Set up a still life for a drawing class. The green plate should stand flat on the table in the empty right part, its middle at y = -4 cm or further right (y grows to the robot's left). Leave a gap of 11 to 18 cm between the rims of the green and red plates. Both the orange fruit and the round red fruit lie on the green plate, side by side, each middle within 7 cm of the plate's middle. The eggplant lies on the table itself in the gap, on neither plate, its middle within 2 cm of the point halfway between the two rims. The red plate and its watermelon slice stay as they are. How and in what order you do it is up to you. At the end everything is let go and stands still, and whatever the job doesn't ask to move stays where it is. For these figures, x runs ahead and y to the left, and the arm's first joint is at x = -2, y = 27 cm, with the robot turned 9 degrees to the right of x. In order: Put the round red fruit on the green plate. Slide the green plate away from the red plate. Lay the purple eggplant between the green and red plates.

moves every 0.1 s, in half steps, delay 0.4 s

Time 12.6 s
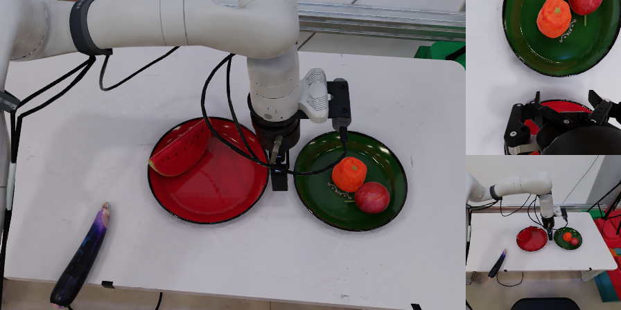C560 R519685351514599499495500400088e427590351

R522548498
R524562496
R524562494
R524536496
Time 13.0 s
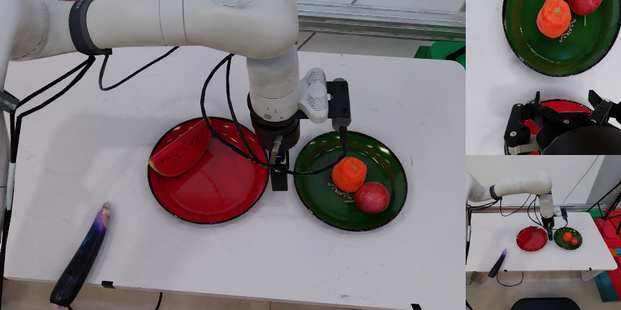C560 R519685351514599500495500400088e427590351

R526514496
R530502502500506500500
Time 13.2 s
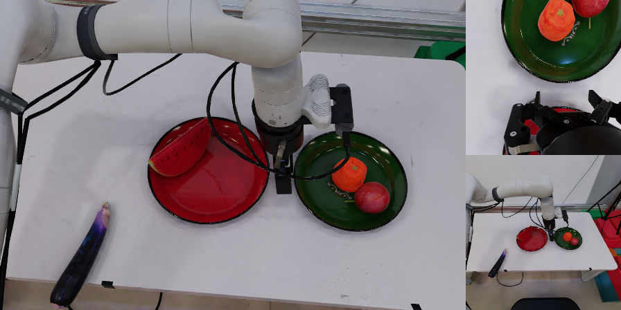C560 R521691351515599500495500400088e429592352

R532502504500512500500
R545502509500518500500
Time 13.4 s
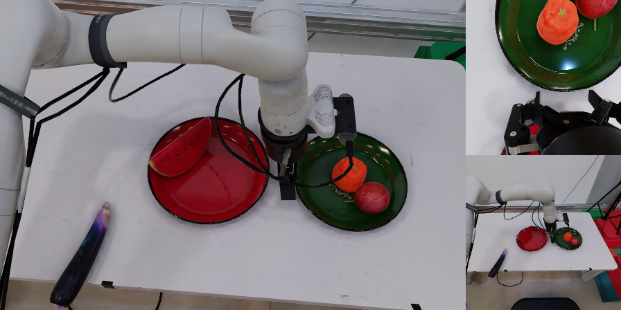C560 R524696351514599500495500400088e431595352

R559502510498524500500
R573502507498528500500
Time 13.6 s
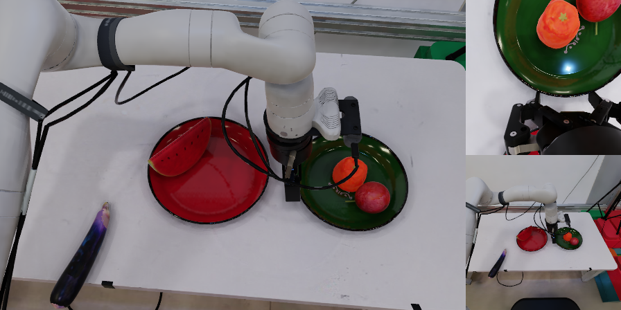C560 R526697351514599500495500400088e433596352

R576504502500528502500
R552504496500518502500
